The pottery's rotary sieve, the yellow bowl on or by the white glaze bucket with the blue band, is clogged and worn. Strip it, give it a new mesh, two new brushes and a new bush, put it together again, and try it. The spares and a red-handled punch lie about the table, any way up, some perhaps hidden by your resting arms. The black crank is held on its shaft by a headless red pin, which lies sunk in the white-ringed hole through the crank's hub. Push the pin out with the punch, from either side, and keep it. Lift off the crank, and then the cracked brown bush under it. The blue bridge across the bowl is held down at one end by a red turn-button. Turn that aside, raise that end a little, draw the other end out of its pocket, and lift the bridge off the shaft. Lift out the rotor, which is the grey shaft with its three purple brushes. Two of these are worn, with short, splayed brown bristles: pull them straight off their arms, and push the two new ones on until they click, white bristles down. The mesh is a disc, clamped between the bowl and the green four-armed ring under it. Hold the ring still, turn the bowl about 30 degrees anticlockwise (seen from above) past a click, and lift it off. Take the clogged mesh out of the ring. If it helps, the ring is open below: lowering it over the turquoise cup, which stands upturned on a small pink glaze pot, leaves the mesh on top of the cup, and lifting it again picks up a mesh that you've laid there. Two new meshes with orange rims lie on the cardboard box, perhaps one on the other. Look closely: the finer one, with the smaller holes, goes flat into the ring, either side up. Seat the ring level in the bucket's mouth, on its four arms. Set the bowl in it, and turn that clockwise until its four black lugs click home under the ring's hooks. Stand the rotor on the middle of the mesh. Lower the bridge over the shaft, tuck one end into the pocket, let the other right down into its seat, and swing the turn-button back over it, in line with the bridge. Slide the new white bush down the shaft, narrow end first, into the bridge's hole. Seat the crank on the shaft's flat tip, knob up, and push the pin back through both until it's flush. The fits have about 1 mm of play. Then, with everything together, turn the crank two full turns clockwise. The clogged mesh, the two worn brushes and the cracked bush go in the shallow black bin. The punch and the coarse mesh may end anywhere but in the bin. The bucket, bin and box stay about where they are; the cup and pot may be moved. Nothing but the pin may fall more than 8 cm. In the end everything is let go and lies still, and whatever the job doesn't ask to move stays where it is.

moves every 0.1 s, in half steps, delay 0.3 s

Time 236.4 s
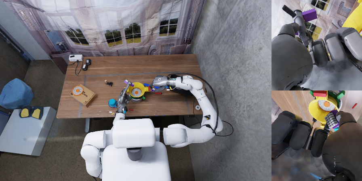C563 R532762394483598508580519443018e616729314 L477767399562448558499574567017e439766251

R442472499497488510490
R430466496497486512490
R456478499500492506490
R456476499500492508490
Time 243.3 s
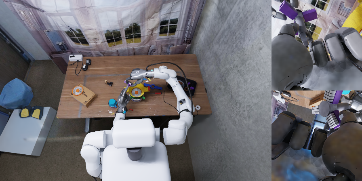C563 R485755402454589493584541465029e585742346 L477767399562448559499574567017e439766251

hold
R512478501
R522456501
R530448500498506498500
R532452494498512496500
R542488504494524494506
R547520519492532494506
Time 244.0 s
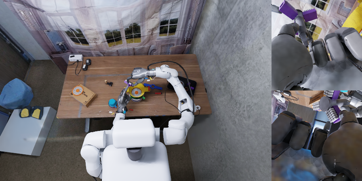C563 R488750402454588492584541463029e588740345 L477767399562448559499574567017e439766251

R550540527490536493510
R548540529490536495508
R548538529488536495511
R548538529488536493508
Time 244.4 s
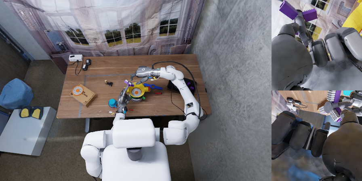C563 R496748405456590497577536447036e597740337 L477767399562448559499574567017e439766251

R550538529490538493511 L500498502507506512490
R548538527490536493508 L500498502517512525490
R548540527488536495510 L496504506520514533490
R548538529488536495508 L494506508518514533490
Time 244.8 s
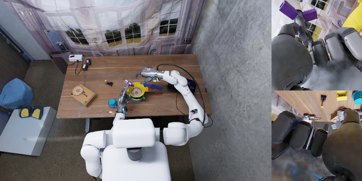C563 R506756412460592502561528426049e604741327 L477766398563448557499573568017e438766252

R548538529490538493508e514500469 L494504508518514533490
R546538529490536493505 L492500508518514533490
R545538527490536493500 L494502508518514533490
R544538529488536495500 L494500508520514533490
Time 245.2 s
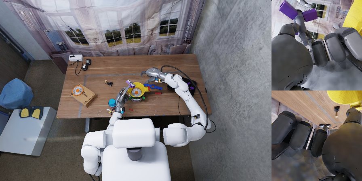C563 R516763419464593505540520411061e607743319 L478766398579456544492563577017e430767256

R543536527488536495500 L491500510520514533490
R542538529488536495500 L491500510520514533490
R540540528488534495500 L491500510520512533490
R538542528490534495500 L491498510518512533490
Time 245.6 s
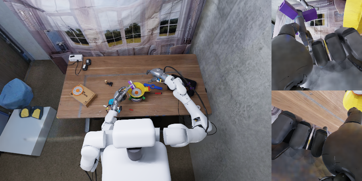C563 R526770426470595507516513402064e607744315 L479766399591471529489550586017e421767262

R534546528492532496500 L491498510516512531490
R529554524490528495500 L491496510516512527490
R523550519492522498500 L491498510513508521490
R515556515494516498500 L491498510513506519490
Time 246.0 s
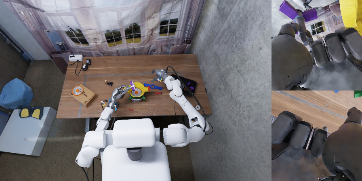C563 R536778432476597508491506401064e604747316 L479766399598489517488536593017e413766268

R511568511496512498500 L494498508513508521490
R510578509496510500500 L493496510513508521490
R508554502496506500500 L491496510509504515490
R504556498 L494496508509506515490
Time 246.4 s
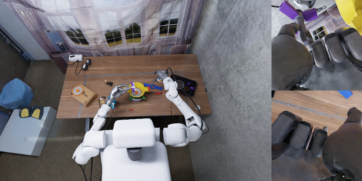C563 R541789436480598507476502403064e600750318 L479767399600503509491525596017e408765273

R500564500 L496498506511508519490
R498586494 L491496510513508521490e485494523
R498562492 L491494510509504513490
R500558494 L491494510509504513490
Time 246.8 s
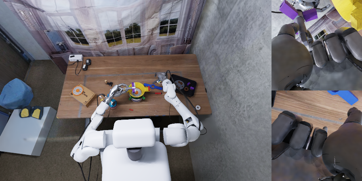C563 R543799438480598508473502404064e598753317 L480767400599515504494518598017e404764277

R498564500 L494498508511506517490
R498584494 L493496510513508521490
R498562492 L493494510509504513490
R500528494 L493492510511506517490
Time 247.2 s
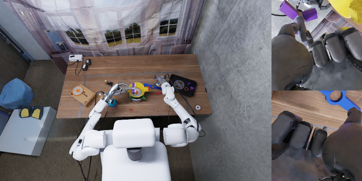C563 R543811438480598508473502404064e595756316 L480767400597526500498510599017e402762280

R498506500 L496498508516512527490
L493494510520514531490
L493490512520514531490
L495492510520514531490
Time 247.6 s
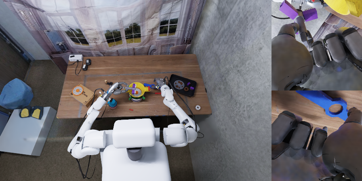C563 R543820437480598506473501404064e593758315 L480767400592538496503503600017e398760284

L497492510520514531490
L499492510520514531490
L499490510520516531490
L501486510520516531490
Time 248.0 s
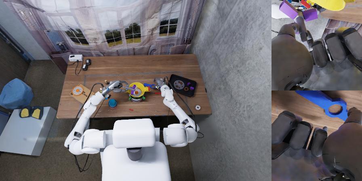C563 R542820437480598506473500404064e593758315 L480767401581559493514491599017e394756292

L501488510520516531490
L505488510520518529490
L505490510520518529490
L507490514520520527490
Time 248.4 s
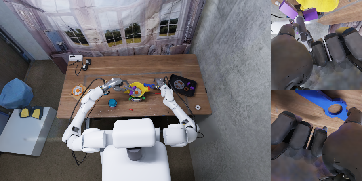C563 R542820437480598506473501404064e593758315 L480767401564577494529484594017e390752300

L509492515518520527490
L513492517518522527490
L515492517516524527490
L519492519517524525490
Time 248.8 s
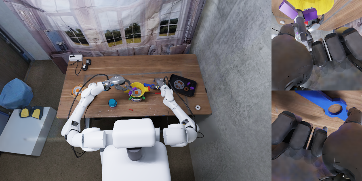C563 R542820437480598506473501404064e593758315 L482768402546589497545480587017e389748309

L521492521517524525490
L527494520515528523490
L529494522513530523490
L531496524511530523490
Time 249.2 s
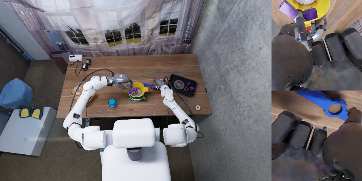C563 R542820437480598506473501404064e593758315 L484769404526596501563482575017e392744321

L533494526511530521490
L535496526509532521490
L537498524509532521490
L537504524509532521490
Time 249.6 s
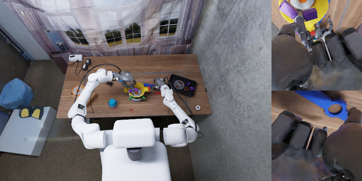C563 R542820437480598506473501404064e593758315 L489770406510599504580489559017e399738336

L537510522509532521490
L527526518505522516490
L521532511504512508490
L512536507500506502490
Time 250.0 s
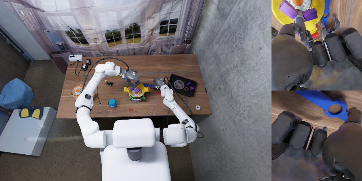C563 R542820437480598506473501404064e593758315 L495773410496599510592500539017e411730351

L508518502e504486506
L506512502e494488504
L498516506
L498522502
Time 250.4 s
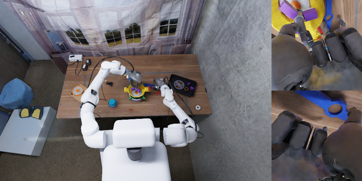C563 R542820437480598506473501404064e593758315 L498780412491599512595505530017e420726356

L502516500
L504514498e492494500
L504512500e490490501
L496514504
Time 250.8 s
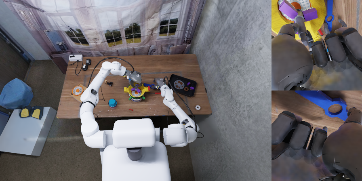C563 R542820437480598506473501404064e593758315 L498783412490599513595506530017e420725357

L496512504
L500504504
hold
hold
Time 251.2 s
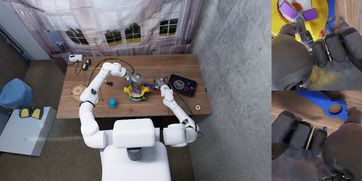C563 R542820437480598506473501404064e593758315 L498786412491599512595505530017e419724357

hold
hold
hold
hold
R500520504 L500508498
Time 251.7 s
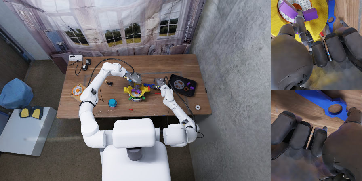C563 R542820437480598506473501404064e592758315 L498787412491599512595505530017e419724357

R498540506500502502500 L500518496
R498548502 L500524496
R496542500 L502520496
R498522500498500500460 L502516498e494492502
R500508500498500500460 L502516500e494486504
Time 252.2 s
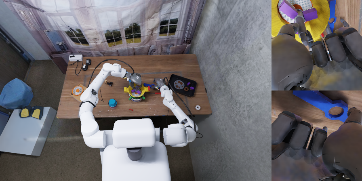C563 R542825438480598507472501404064e591759316 L498789412491599512595505530017e419725356

R502500500500500500460 L494516504
R500500500500500500460 L494516504
R500500498500500500460 L496510502500498502524
L500502500500500500524
